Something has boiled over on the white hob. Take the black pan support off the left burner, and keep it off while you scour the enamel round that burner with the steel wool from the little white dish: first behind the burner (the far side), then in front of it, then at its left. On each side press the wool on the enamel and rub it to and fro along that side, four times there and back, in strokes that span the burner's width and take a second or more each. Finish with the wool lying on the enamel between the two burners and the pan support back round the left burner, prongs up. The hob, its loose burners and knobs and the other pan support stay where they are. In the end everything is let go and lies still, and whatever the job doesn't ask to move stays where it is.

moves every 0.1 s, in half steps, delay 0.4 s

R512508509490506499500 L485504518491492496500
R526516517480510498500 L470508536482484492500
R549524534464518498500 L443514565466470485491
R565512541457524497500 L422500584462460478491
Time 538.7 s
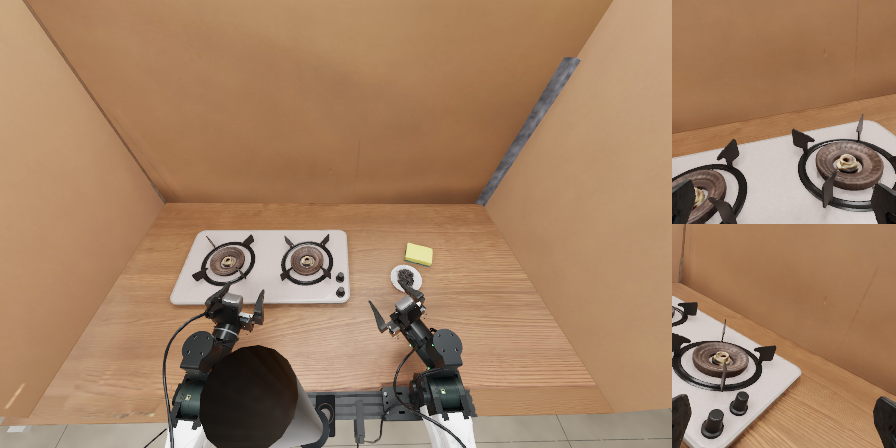C550 R532657326450498586583472548092 L443657330518503598597512481091

R572508549451526496494 L407488602460452475489
R574508552450526494494 L402488610460448475493
R582514559451528491494 L399486613462444474491
R592518567451530487500 L396490613460442475493
R590526568450534485495 L395488614461440476490
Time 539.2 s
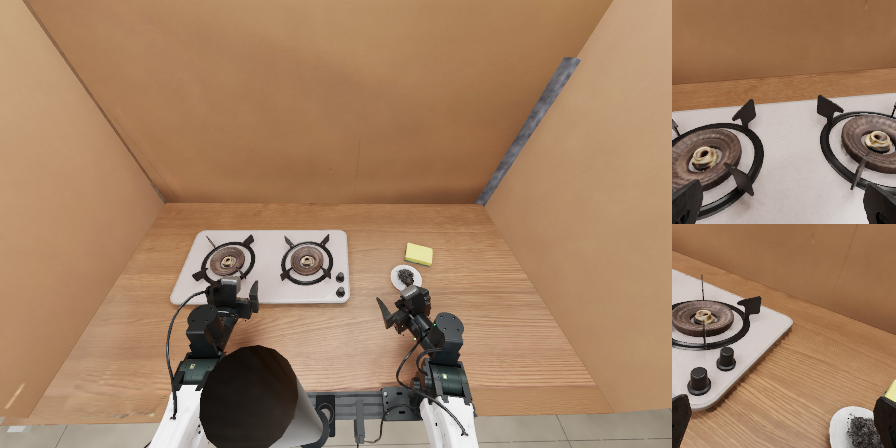C550 R541667332461524589589485543090 L434665341505528596600504494081

R584530569449534483500 L392486617462440478493
R568534562449536483500 L390488621466440481491
R557532562450536485500 L389490624467442482494
R538526550461532488500 L396500615468444484491
R528518544471530489500 L403508609469444486494
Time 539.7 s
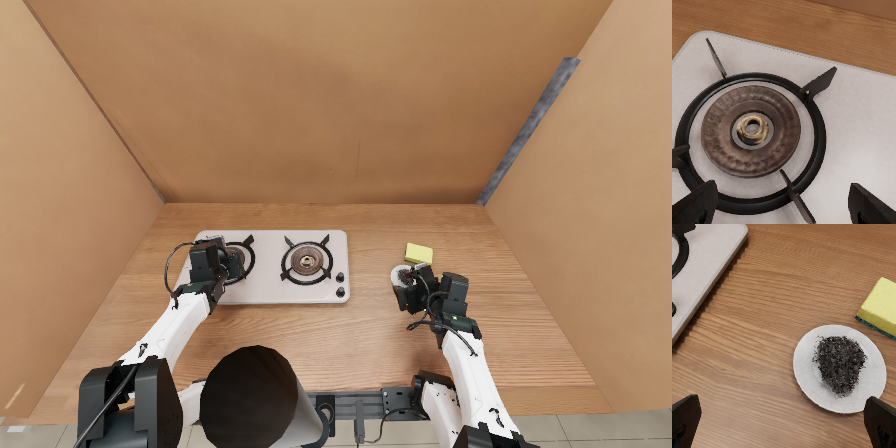C550 R556679342477565573596501529081 L416672362482567572595494529066

R518500531488520491500 L428512579478452490494
R515488526498514492500 L447514556484458493500
R511482519504508495500 L467502531494470497500
R507482519505506497500 L474492527504480502500
R503482517503504498500 L481488515506488503500
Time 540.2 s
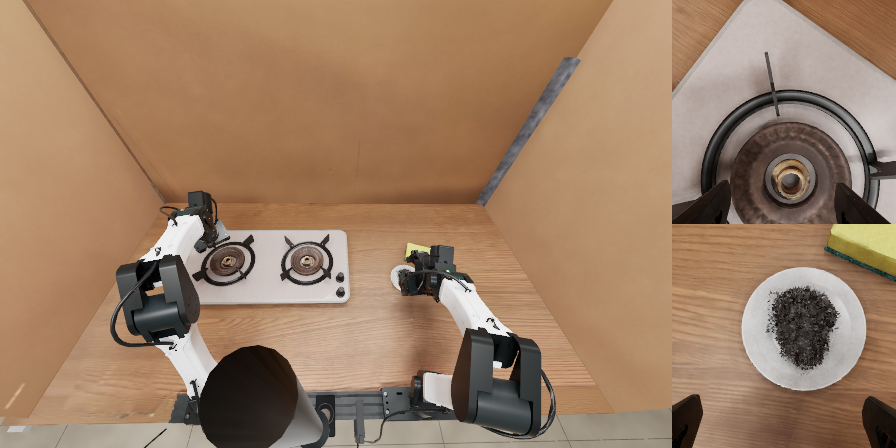C550 R563689349493588548599502512080 L397677383474590534580500561054

R503482517 L484488512505492504500
R502486515 L483490510505494504500
R501492509 L483490510505494504500
L486494508504494502500
L490498506
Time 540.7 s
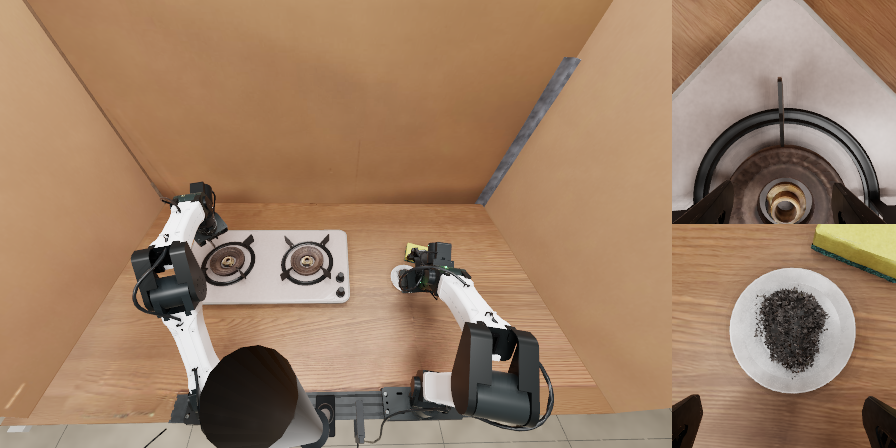C550 R564689350496588547600500508080 L394680387474593525571502570052

L496502505
L499502503
hold
hold
hold
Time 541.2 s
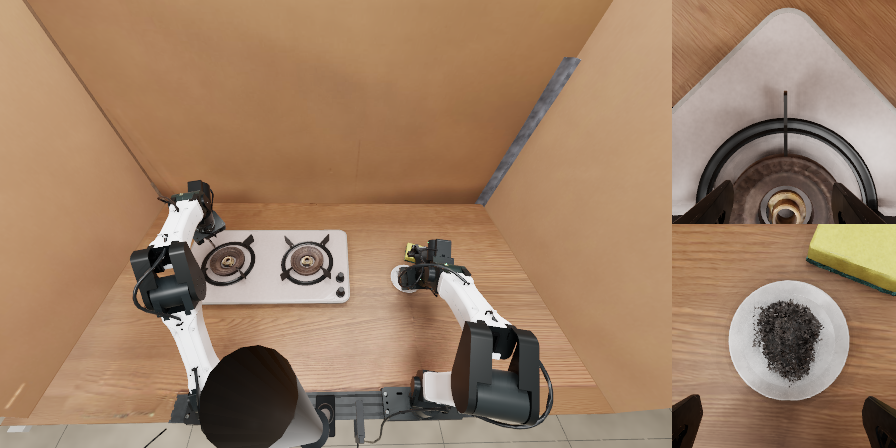C550 R564687352497588548600499507080 L392678388472592526569501572052

R499522514501500495493 L493516511500498500493
R497542532502500487493 L484534521500496500493
R499568542502500483491 L475560524500496500488
R502586540496502481494 L471576521497496499491
R508586526495504487493 L475574517496498500489
R510580513492504493500 L480570514496500500493
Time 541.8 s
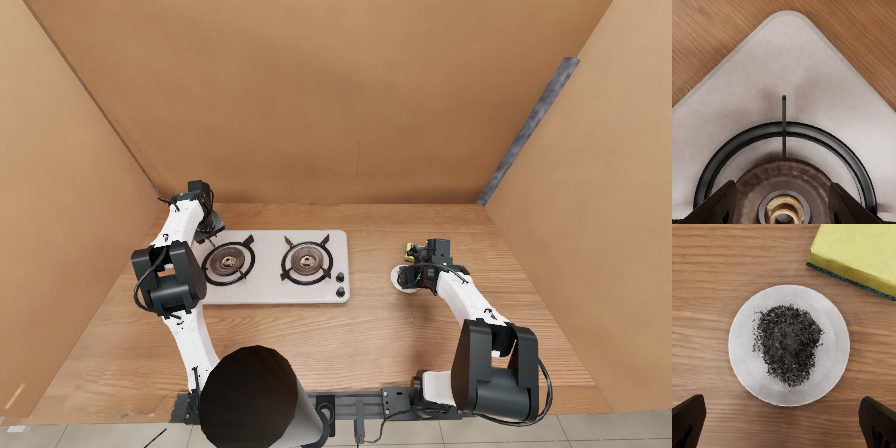C550 R564688354498587549600498508075 L391679390471592526568501573047

R509558504495504496495 L486552512498502501493
R506546499495502499500 L487538510
R504528495 L492524502497502499491
R502520492 L497514499497502499493
R503510494 L500504500
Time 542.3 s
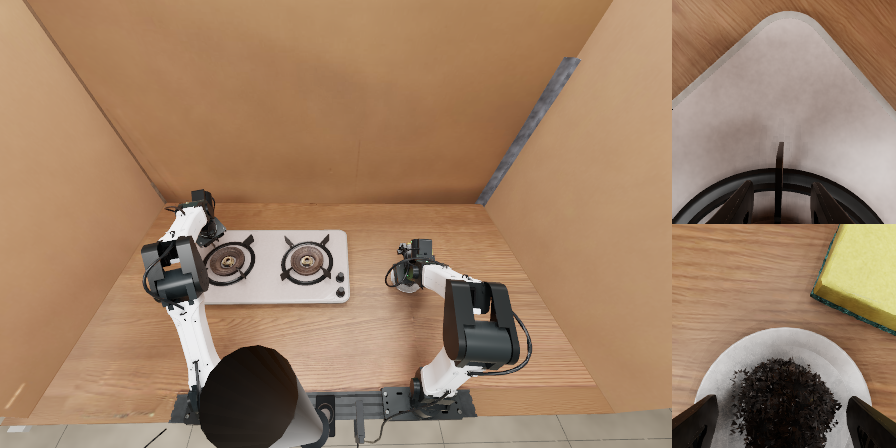C550 R564702365505586551599489509064 L386694395470592525566501575030

R503508494
R503508494
R503508494
R502510492 L502500499500504500479
R503510489 L502500499500504500479
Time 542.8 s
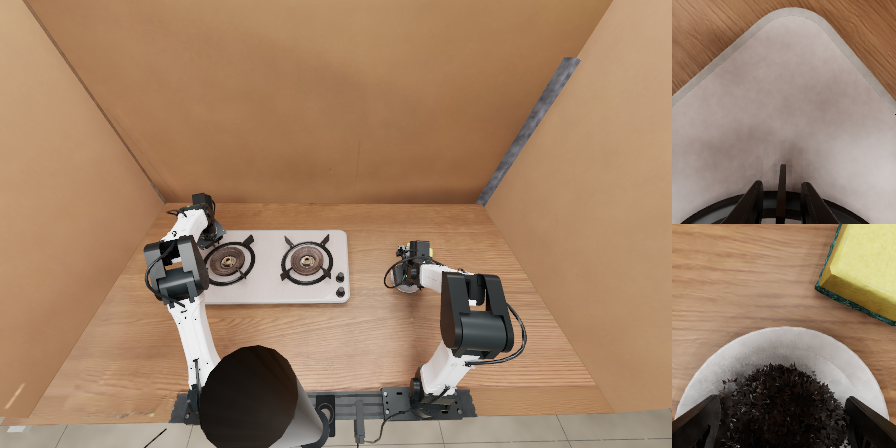C550 R564705365505587549599489508062 L384698396470592525566501576021

R503510489 L502500499500502500495
R501510490
R500506493
R501504495
L502484503
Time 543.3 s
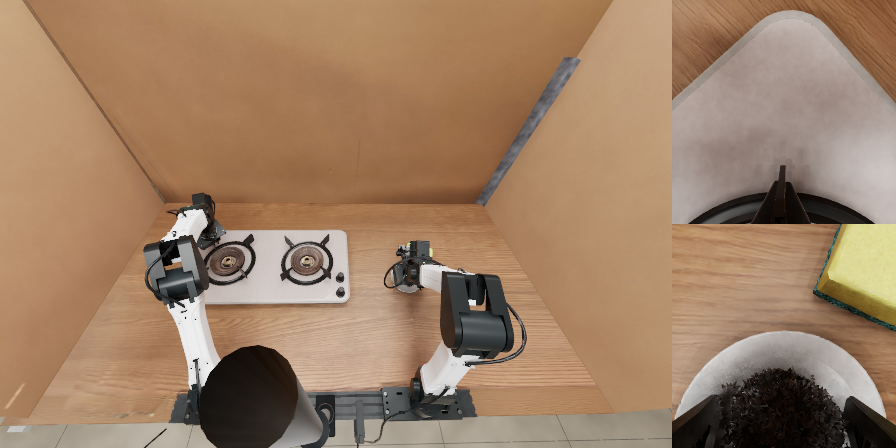C550 R564705366505586550599489508062 L384698396470592525567502575003

L500466507
L497440511
L497416518
L496402521508500502498
L495404519510500501498
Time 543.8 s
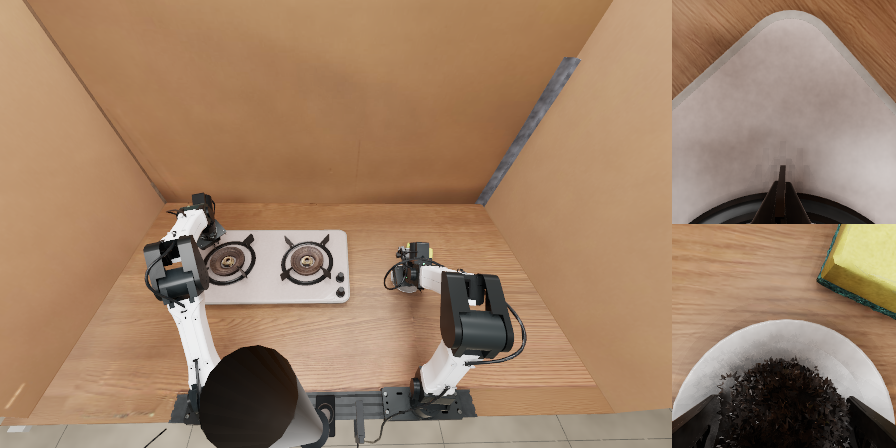C550 R564706364506587549599489508062 L384698396470592524567502575003

L498434513507500500498
L499462510507500500498
L500480504
L502484503
L502482503
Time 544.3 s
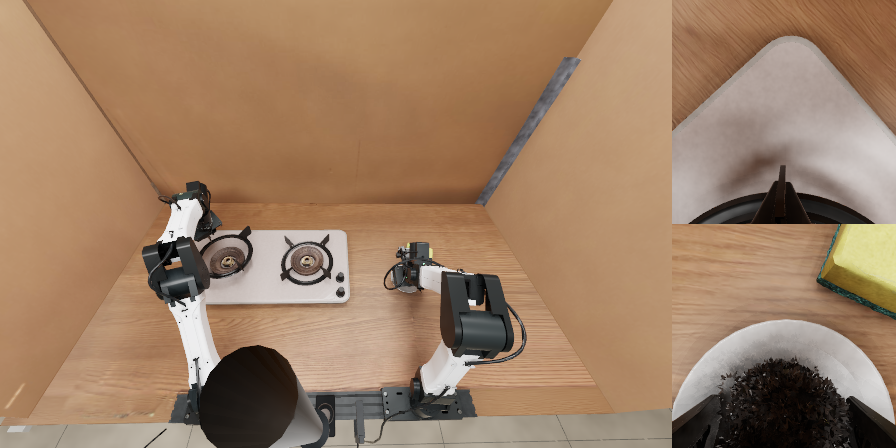C550 R564706364506587549599489508062 L384686397471593523567503575003

L502482503
L500482504
L500482504
L500484504
L499488503
L500492500
L500492500
L500492500
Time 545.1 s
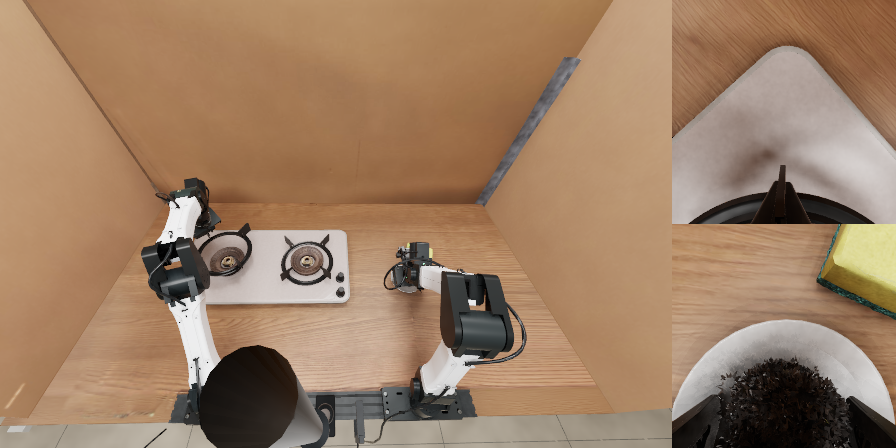C550 R564706364506587549599489508062 L384684397470592524567502574003

L500492500
L498492501
L498492501
L500494500
L500496500
L500496500
L500496500
L500496500
L500496500
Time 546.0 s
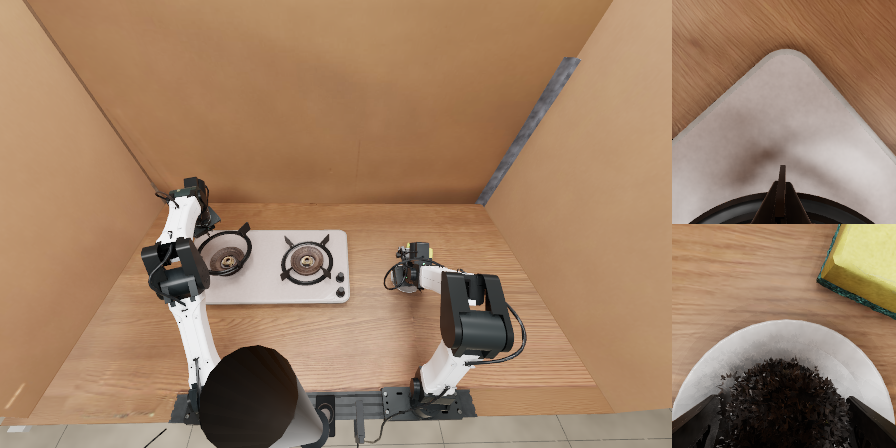C550 R564706364506587549599489508062 L384683398470592525567502574003

L500496500
L500496500
hold
R500500500500500500477
R500500500500500500477
R500496504502500499489
R500494507502500499495
R500496504502500499495
R501494506502500499495
R504466502502498499505 L488496472
R504436500 L476496447
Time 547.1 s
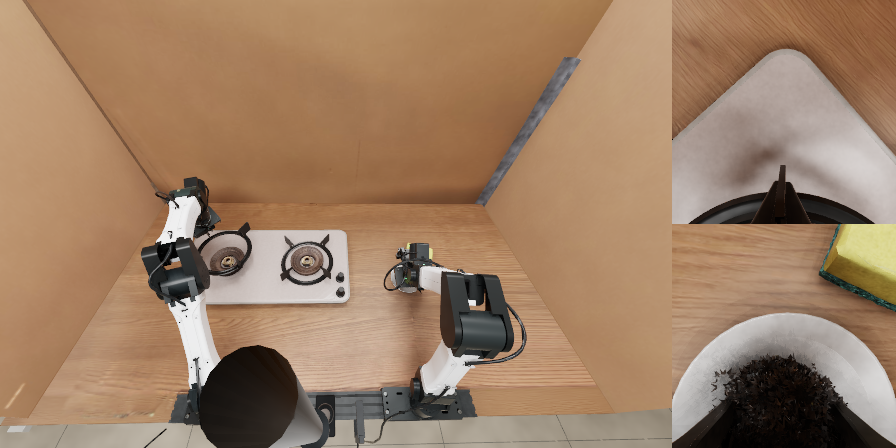C550 R564707364505587548599489508044 L384683398470592525567502574003

R498380501504492500500 L457498398
R496330514513488499500 L443500364
R447334524522484499500 L436506341494504501498
R396366520522482501500 L438510337493506500498
R348428504513484502500 L444516338493508500498
R335460498508490502500 L449522343492510498498
R337470497508498502500 L451524346494512497498
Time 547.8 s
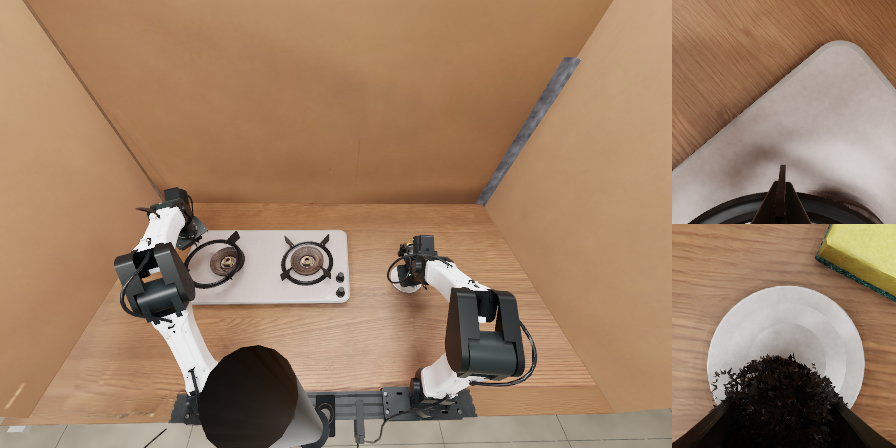C550 R563697358505591540599490512043 L378681385470592527565499576003

R340470500509502504500 L451524346494514497498
R340478502506504503500 L454528356494514497498
R340486500504504502500 L459534364494516497498
R338488499505504504500 L478560409495516496498
R336484500506504503500 L496586445495516496498
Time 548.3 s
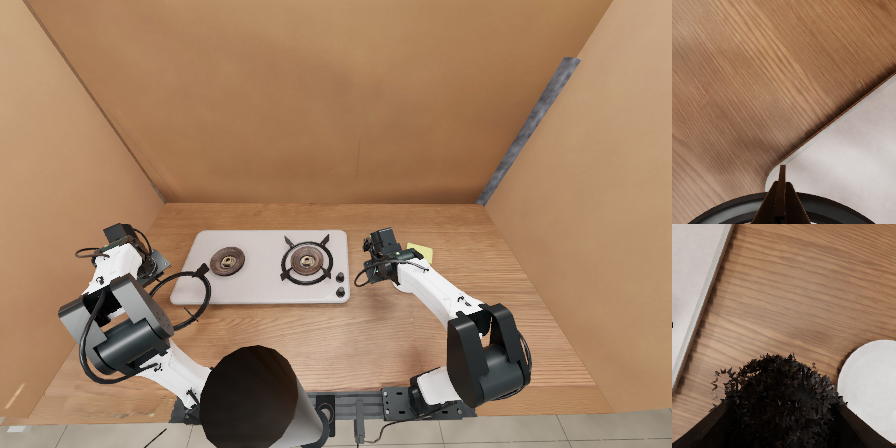C550 R531682356497588547595488530043 L360679347468591525562500579003

R335484498506502503500 L513606479495514491498
R332486500507502505500 L523618491494512490498
R331488498507502505500 L522618494493508488498
R330488497505500504500 L525622490491506484498
R329490495505498504500 L529610486488504484498
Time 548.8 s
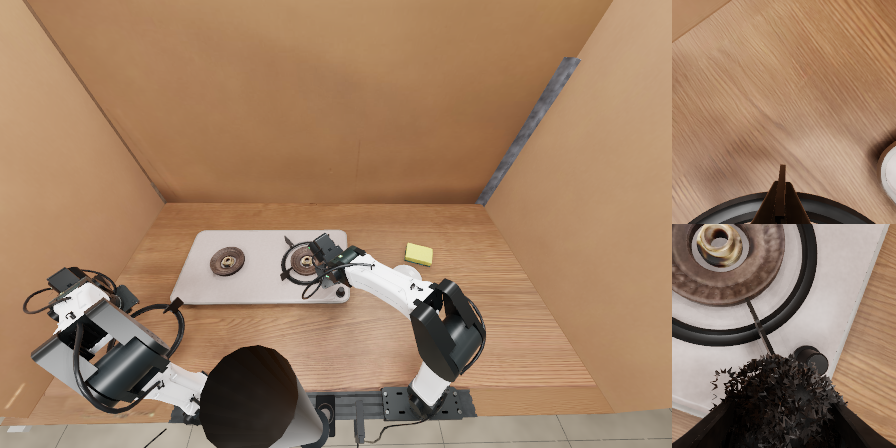C550 R495682353494588546592487538043 L349683324465590526563502578003

R327490496506498506500 L524596486489504485498
R339506501506498506500 L523576487490502487498
R350524503506498506500 L523564487490502487498
R394560517505500504500 L523558484490502487498
R433586527505504504500 L523556487491502489498
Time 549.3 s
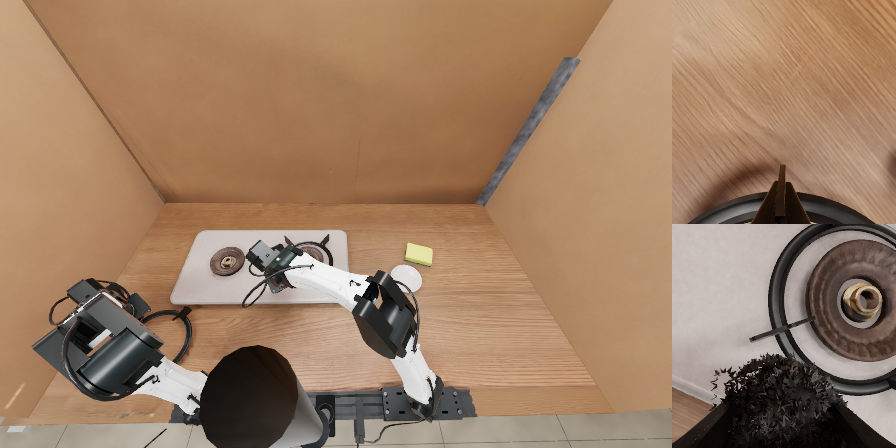C550 R459682350491588546589486544043 L350695325466589529566501575003

R466588529504504502500 L523556487491502489498
R478578529504504502500 L524556486490502487498
R489556520504504502500 L522548485491502489498
R501548513 L514528492496502493498
R509540508 L505510497
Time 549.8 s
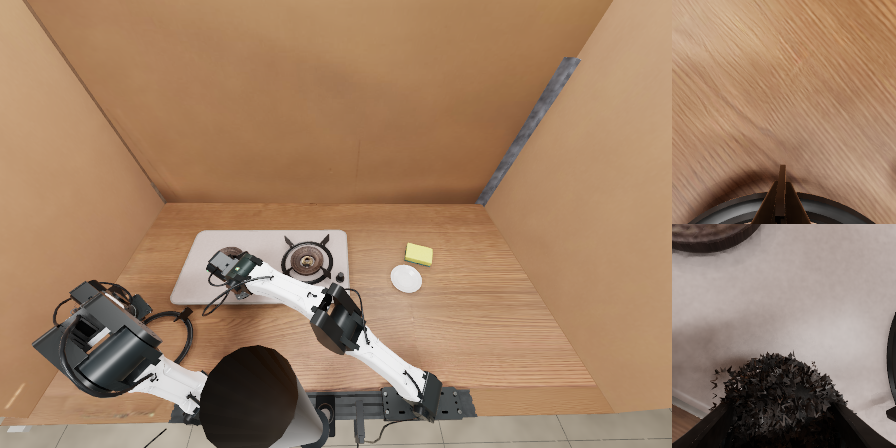C550 R436691350488588546587487548043 L350697325466590529566501575003

R513530506499504494500 L505508497
R509518508 L505508497
R508516509 L505508497
R508516509 L505508497
R508516509 L505508497
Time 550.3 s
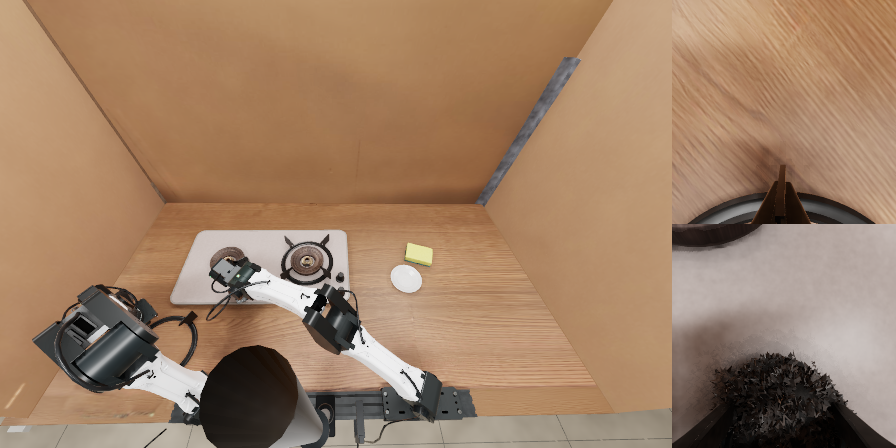C550 R432701352486587547587488548043 L352703324470592526567501575003

R505514509 L505508497
R505508509 L505508497
R504506507 L505508497
R503506505 L503508498
R502506503 L503508498
R503506501 L503508498
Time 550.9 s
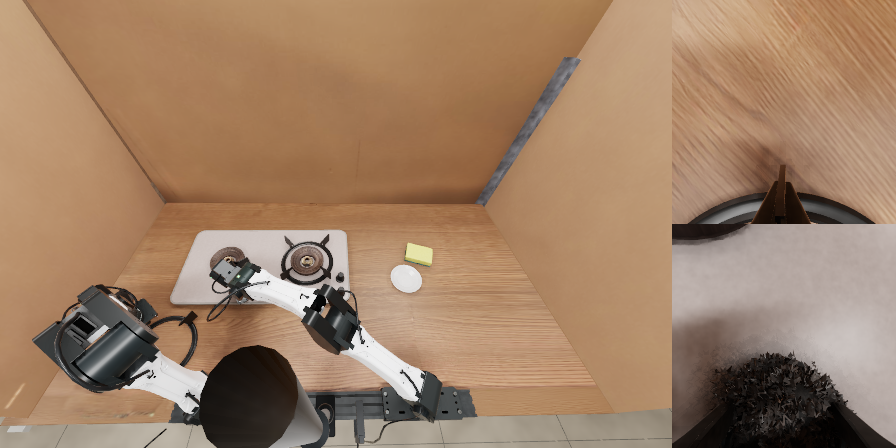C550 R432702352487587547587487547043 L352703324470592526567501575003

R502506499 L505508497
R502506499 L503508498
R502506499 L503508498
R502506499 L505508497
R502506499 L503508498
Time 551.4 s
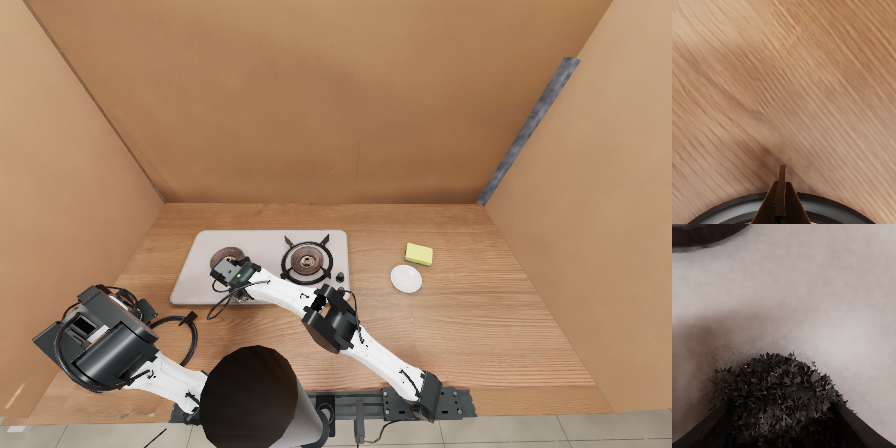C550 R432702353487587548588487546043 L352703324470592526567501575003

R502506499 L503508498
R502506499 L505508497
R502506499 L503508498
R502506499 L503508498
R502506499 L505508497
R502506499 L505508497
R502506499 L503508498
R502504499500500500529 L503508498499500498538
R502504499500500500529 L503508498499500498538
R500508493497498499516 L502504499499500498523
R496510486 L495492503
R495508487 L493490504
R495508487 L493490504
R498486473 L501466497
R503462461 L510442490
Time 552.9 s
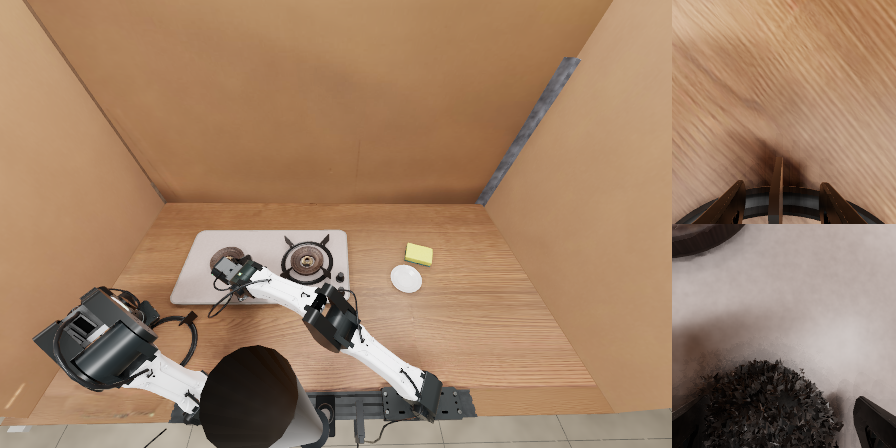C550 R433702355488586549588487545071 L353705323472593525567500574039

R524418442503496501500 L527392487504500507500
R541374430510494506500 L536348491507502512500
R562338432529488514500 L565346513512508516508
R572306449546486529500 L585360536514514517508
R604306463556484530500 L619402551512518514509
R628324470559486526500 L638436547509516511506
R648368468557486518500 L653470537506512506509
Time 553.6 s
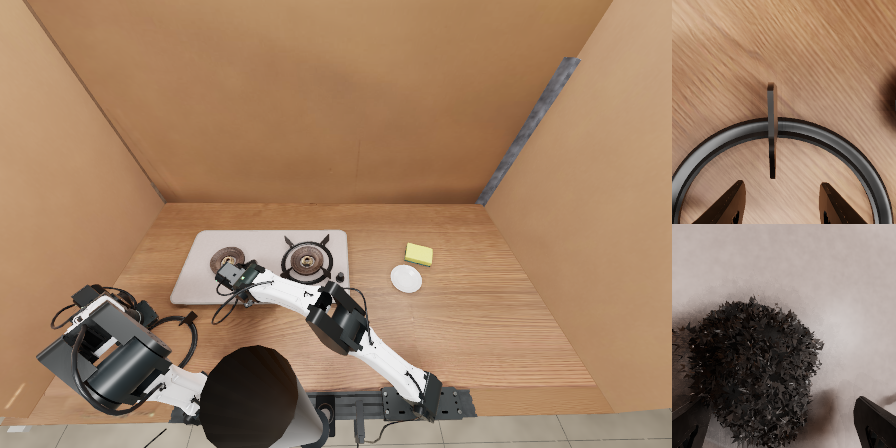C550 R441700347492588548587483546072 L362692318476594523567499574041

R657402467555486515500 L657492525503506505506
R658416466554486513500 L654498522503504505508
R662420473554488513500 L650498520504500507506
R661420474555488515500 L644498521506498506508
R659426471555488515500 L641498520507496508506
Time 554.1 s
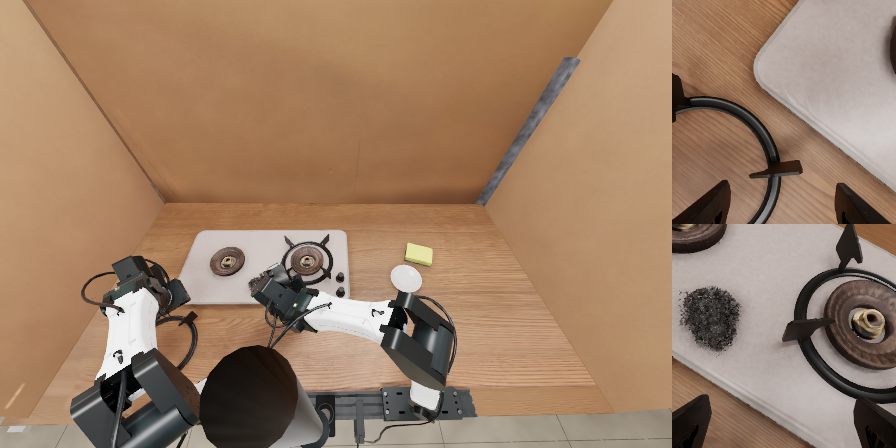C550 R464677339471566570586485549072 L390676329476590535581499559056

R652432468554484513500 L631504526507494508508
R643436464554480513500 L620510537507492508506
R629436460555476515500 L572508549511492507507
R616438456554472513500 L531502558517494506505
R572446456547468510500 L503494542516494507500
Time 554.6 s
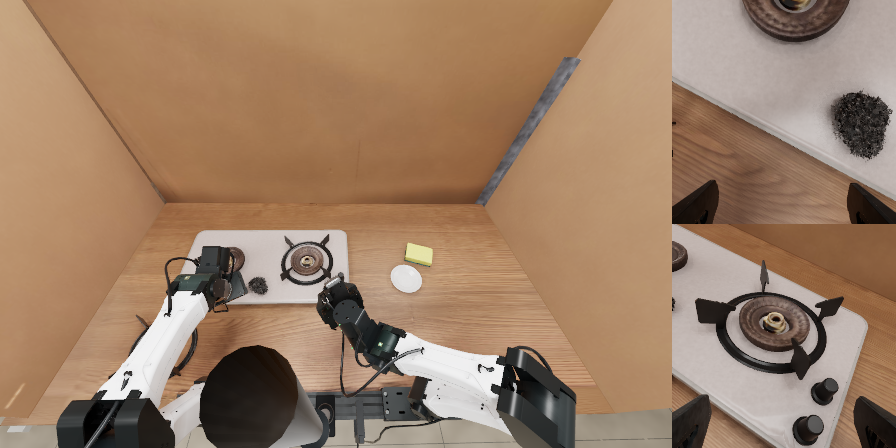C550 R500669333462537585586479547072 L426676336480590539589500545068

R527446455541460507500 L500488523508496507500
R481462458528456500500 L498484513507496505500
R464472465518462499500 L500482512507498505500
R461478472513470499500 L500482512509498504500
R475476480513482499500 L501482513509498504500
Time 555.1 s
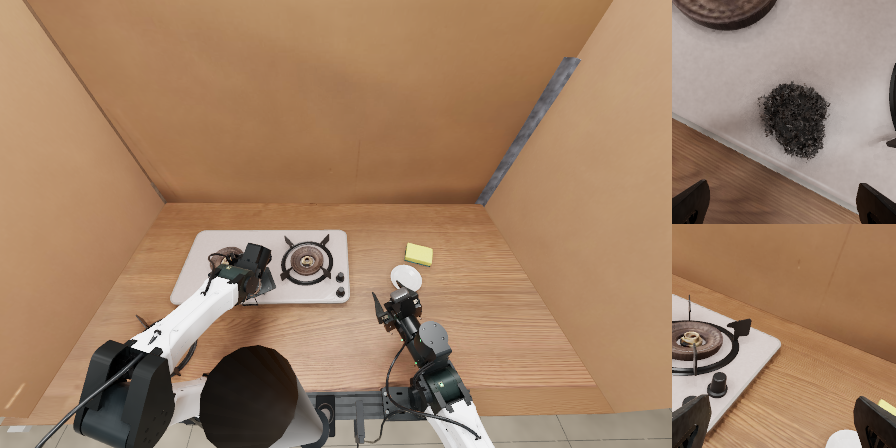C550 R535661331465507594590476535072 L439682342479589541590501544076

R487476485513490499500 L502482511508498502500
R490474487513492499500 L502486508505498501500
R493480492511494498500 L500490504
R497488495506498499500 L501494502
R501490497
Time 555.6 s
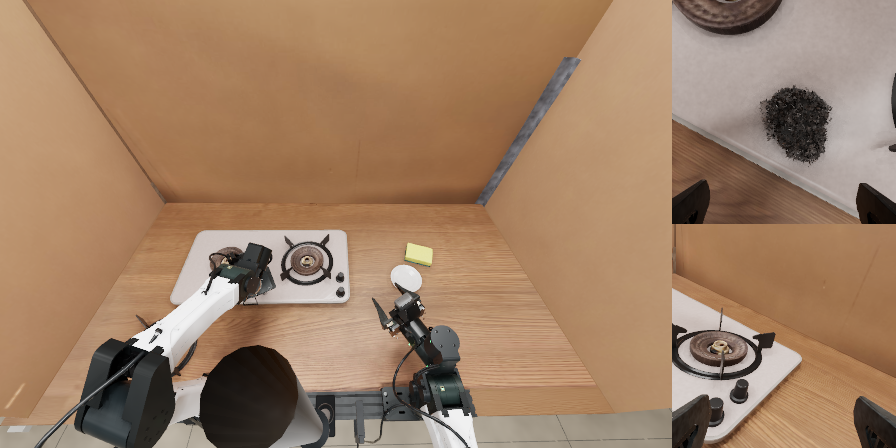C550 R533660328452503587584475548072 L438681343477588542589502545076

R502492499
hold
hold
L500524512508490502500
L500550523514480504500
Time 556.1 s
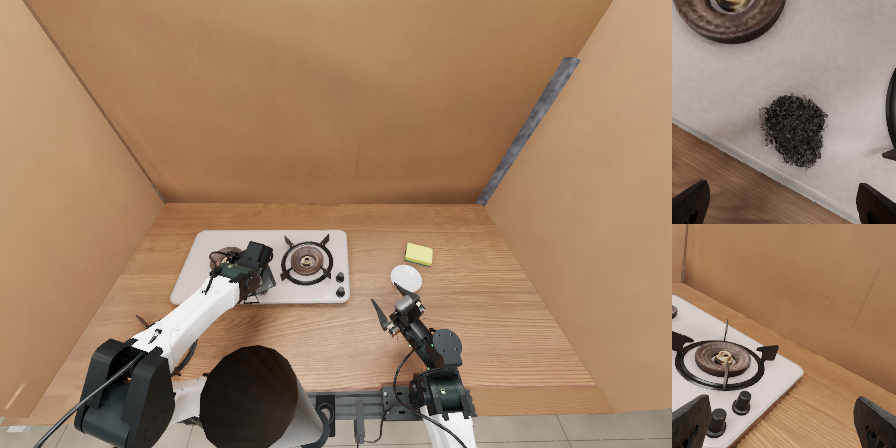C550 R532658326449498586583472549072 L438680344476587543589502546076

L492588526513468506496
L480626514506460510500
L470616508501468509492
L461596504495480507494
L461570497492490507494
L463560491490494506500
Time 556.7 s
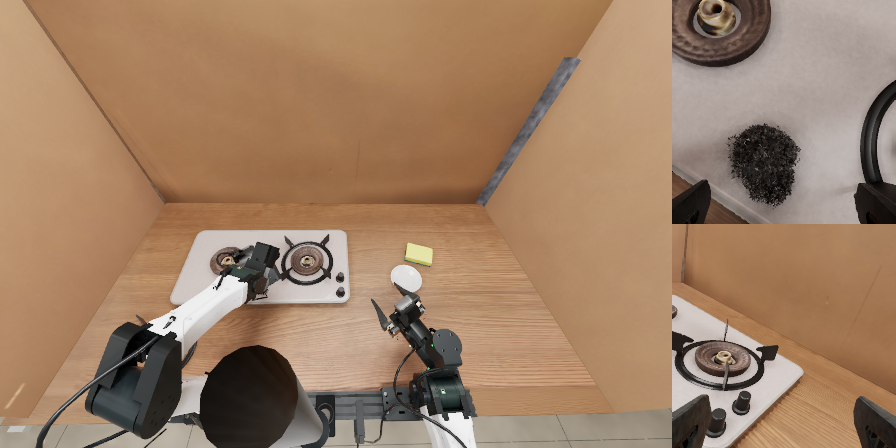C550 R532658326449498586583472549072 L441684353473580553585494553074

L468550481488496507500
L474544476485498506500
L478538474487498505500
L478534474487498505500
L478534474487498505500
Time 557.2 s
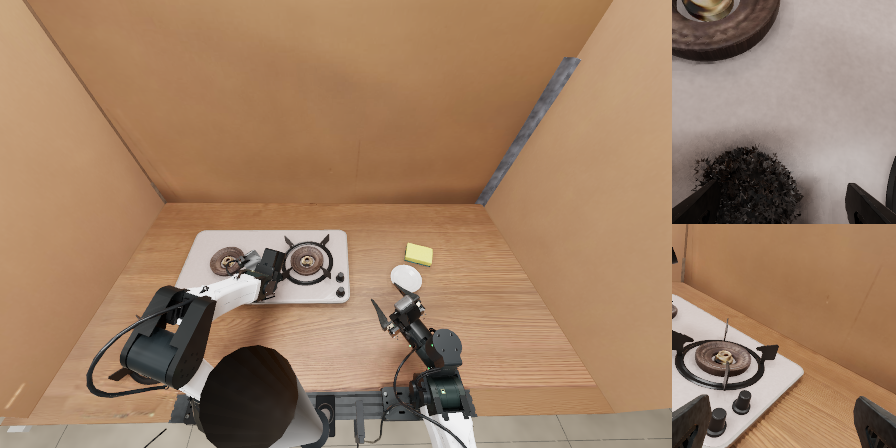C550 R532658326449499586583472549072 L439695358467578554579492561065

L479534475487498505500
L483528478490500506500
L490516487495500503500
L495506496
hold
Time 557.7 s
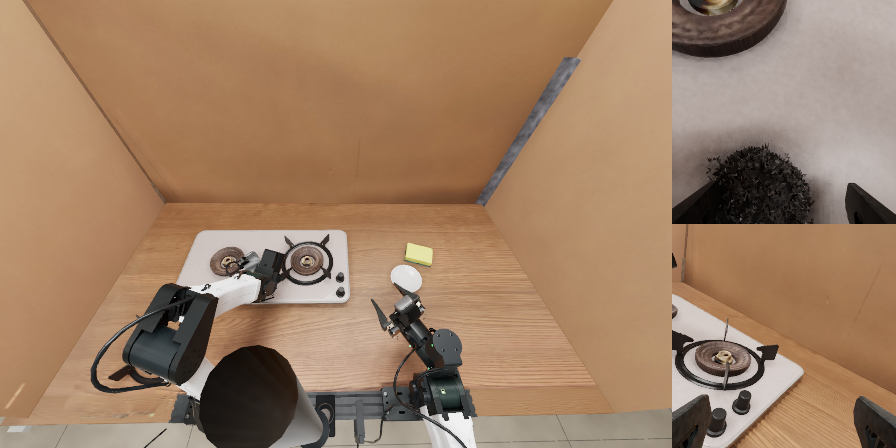C550 R532658326449499586583472549072 L438697358466578552579493561065

hold
L498500501500500500495
L498500501500500500495
L500500500500500500492
L500500500500500500492
L500500500500500500492
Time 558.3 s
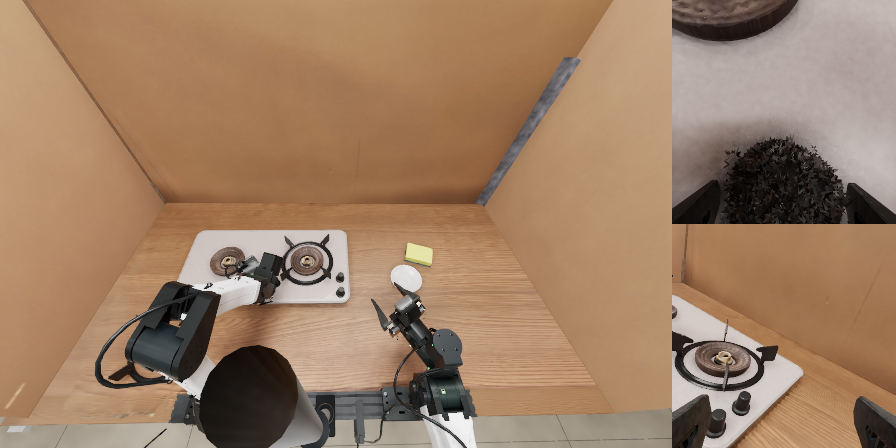C550 R532657326449498586583472549072 L436701355464580549579497562065

L500500500500500500492
L500500500500500500492
L500500500500500500492
L500500500500500500492
L500500500500500500494
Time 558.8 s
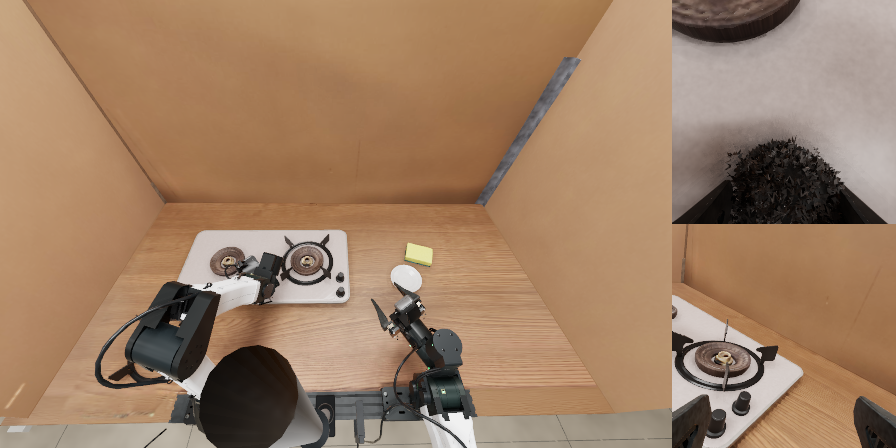C550 R532657326449498586583472549072 L435701355464580549578497562051

hold
hold
hold
L500474500500500500506
L498446501501498502500
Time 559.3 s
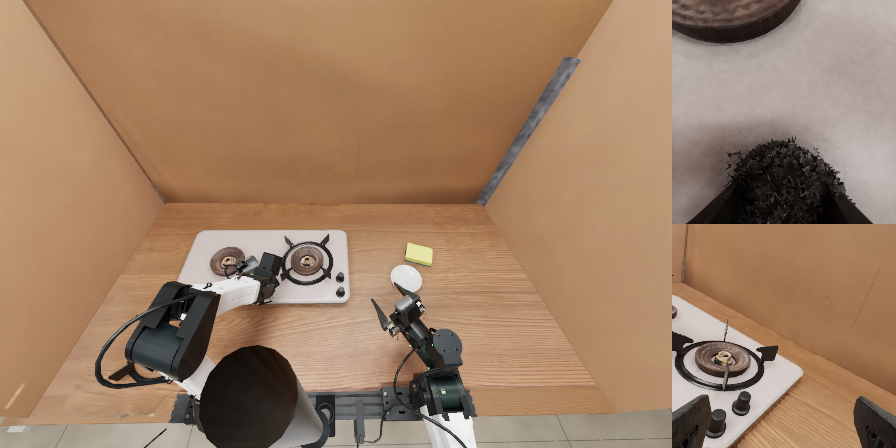C550 R532657326449498586583472549072 L435701355464580549578497562043

L470418536504496502500
L446394582514494501500
L417408617516494500500
L404442622510498501500
L399478621502502503500
L400492620499506503500
L402484626503508501500
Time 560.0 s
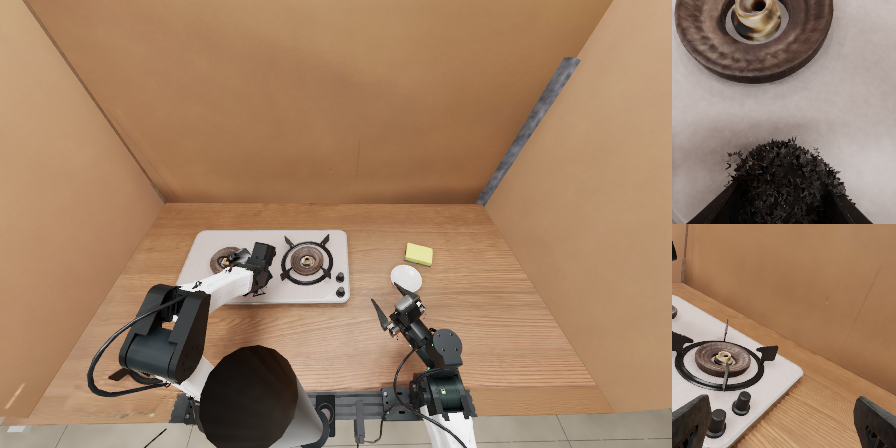C550 R532657326449498586583472549072 L430694357460580544576502565043

L400476631505506501500
L398476632505506501500
L401482629504506502500
L414506612504504502500
L427526597505504501500
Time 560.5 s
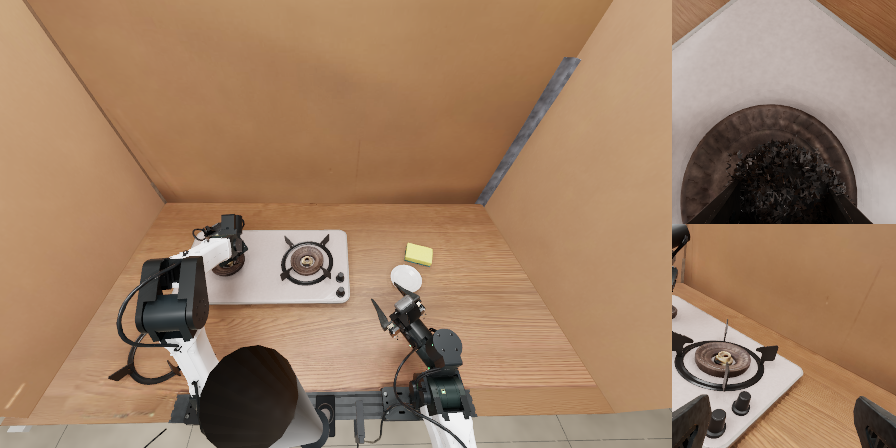C550 R532657326449498586583472549072 L403690383454578543571502571043

L462542561502506499500
L484548537502506496500
L502520527505506497500
L505496525508506498500
L505484520508504498500
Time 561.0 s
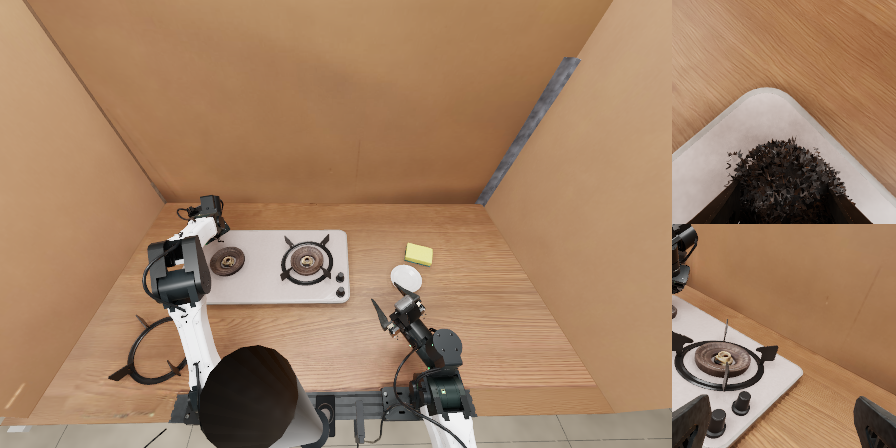C550 R532657326449498586583472549072 L382694404451576543569504572043

L507484519506504499500
L506486518505504497500
L506486518505504497500
L505486516505504497500
L504492511
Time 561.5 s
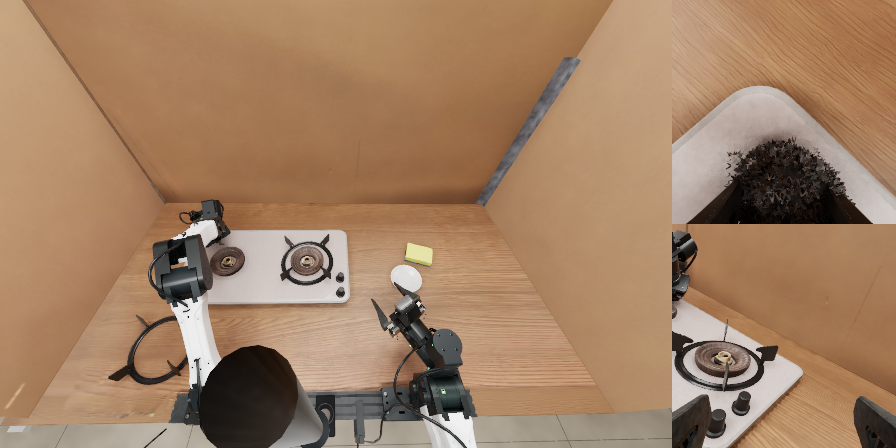C550 R532657326449498586583472549072 L380700406452576543570504572043

L503496505
hold
hold
hold
hold
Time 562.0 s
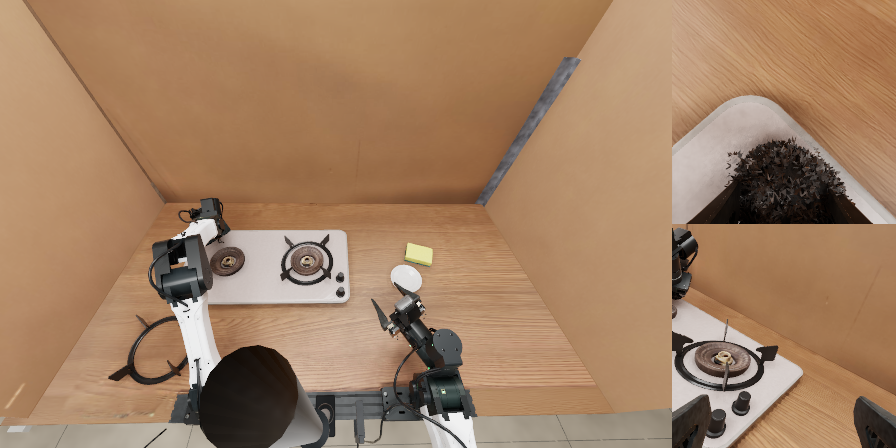C550 R532657326449498586583472549072 L381698408453576545571502570043

L502508499
L500516500
L500520500
L500520500
L500512500501500502514
L501506497501500502509
L500506496
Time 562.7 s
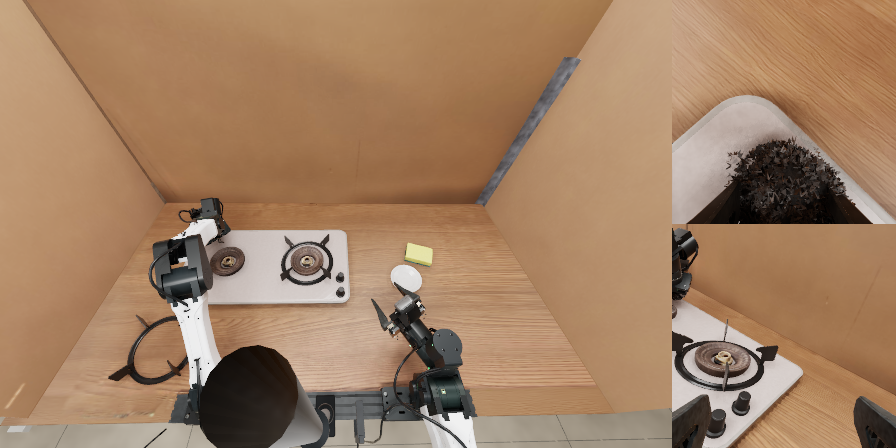C550 R532657326449498586583472549072 L381699408454576545571502570043

L501508495
L501508495
L500508493
L500510493
L502510492499502487500
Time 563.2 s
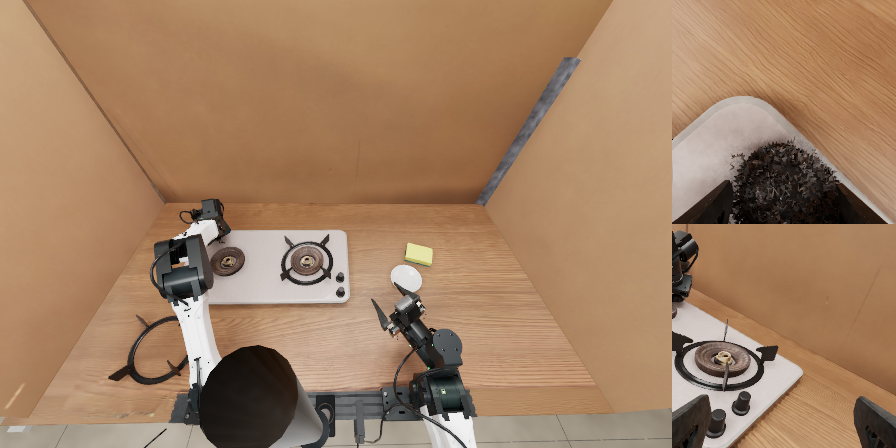C550 R532657326449498586583472549072 L381700409454576546571501570052

L501506495504504475500
L502502499507506464500
L499494503510504457500
L502486508512506456500
L505486509512506454500
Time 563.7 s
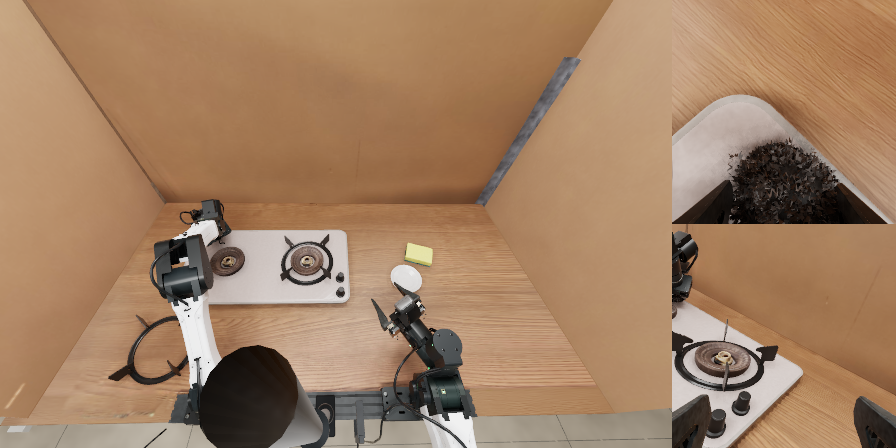C550 R532657326449498586583472549072 L381700409454576547572501570052

L506488510511504466500
L508492509508502477500
L509494511506502487500
L508494509504500491500
L507494508502500492500
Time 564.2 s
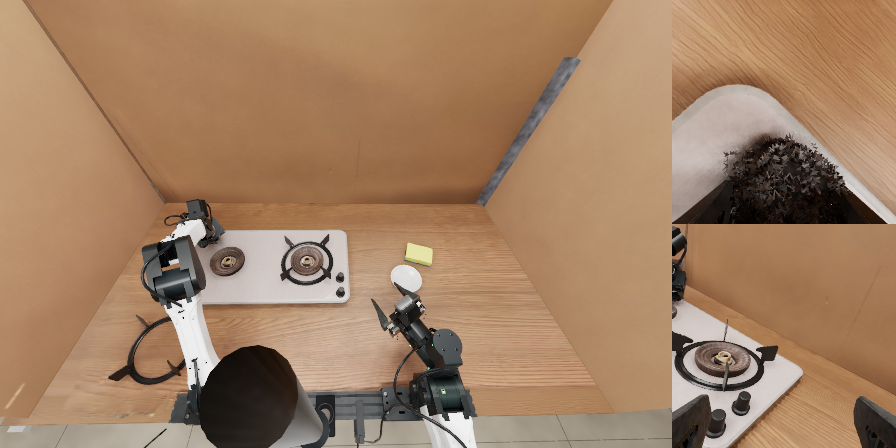C550 R532657326449498586583472549072 L380701408473582550572483567052

L505494509502500492500
L502494508504500495500
L499496505
L497496502
L497496502
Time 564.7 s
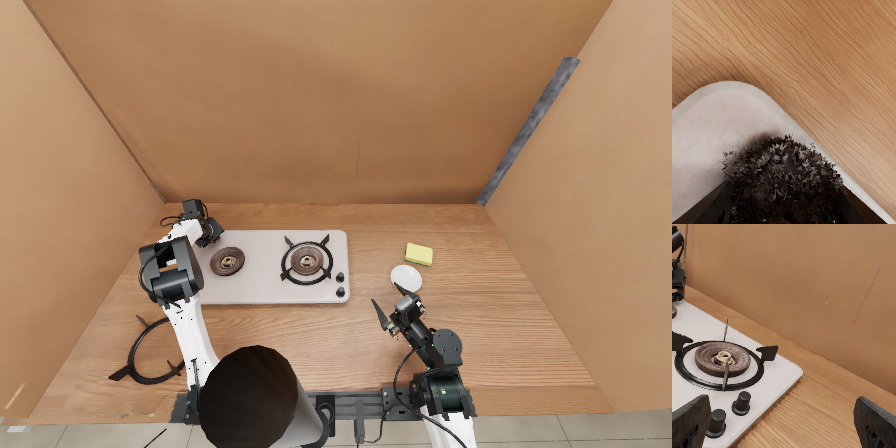C550 R532657326449498586583472549072 L381701408480583552571477566052

L497496502
L497496502
L497496502
L497498499
hold
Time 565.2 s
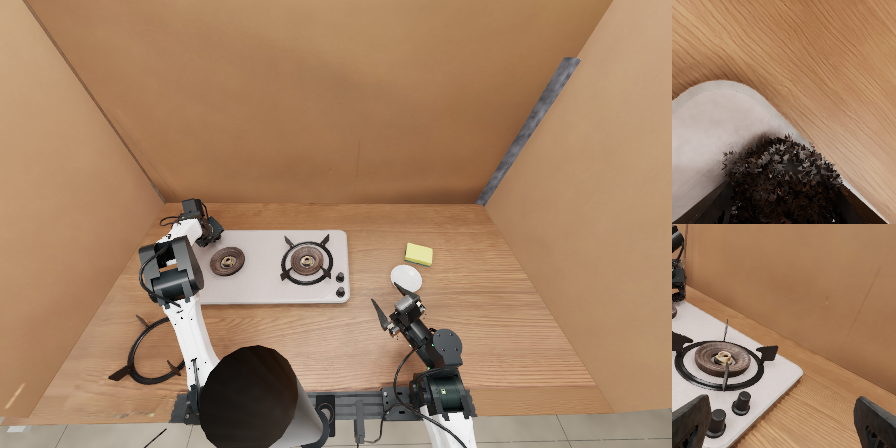C550 R532657326449498586583472549072 L381700409482583552571474566052

hold
hold
hold
L500500500503498489500
L501500502506498478500
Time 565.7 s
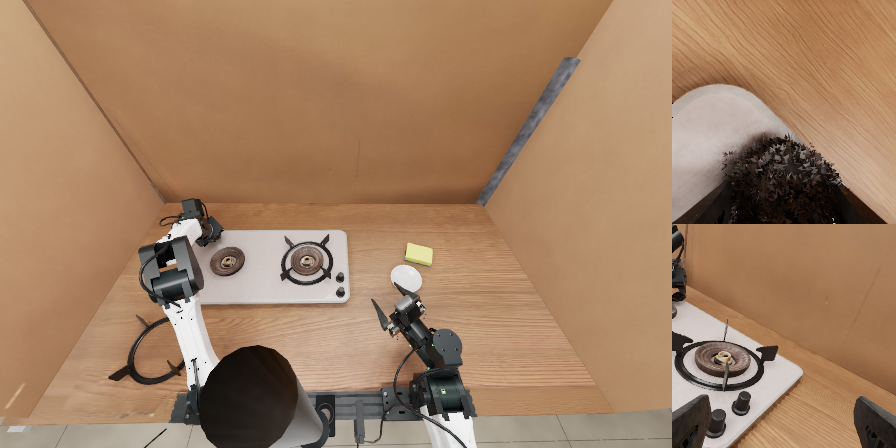C550 R532657326449498586583472549072 L381700409482583553571473565052

L499500503510496469500
L501500506511498463500
L509500508507500473500
L514502508503502482500
L517504506500502488500
L515504505500502493500
L514504504
